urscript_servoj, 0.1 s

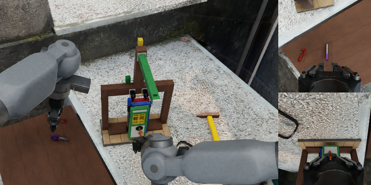R joints -132 -59 82 112 -42 -5 -52, 596 -100 82, 74 8 -67, -11 99 -1, 6. L joints 141 76 -84 -46 -25 24 84, 650 192 76, 2 19 -98, -100 7 -1, 22. Camera 2 3 869, 71 -10 -69, -7 -100 7
servoj([-2.2982, -1.0212, 1.4305, 1.9589, -0.7412, -0.0939, -0.9061]) # right
rq_move(240) # right
servoj([2.4678, 1.3267, -1.4677, -0.8020, -0.4347, 0.4166, 1.4744]) # left
rq_move(201) # left

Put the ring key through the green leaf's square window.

servoj([-2.3001, -1.0254, 1.4352, 1.9392, -0.7302, -0.0769, -0.8952]) # right
rq_move(255) # right
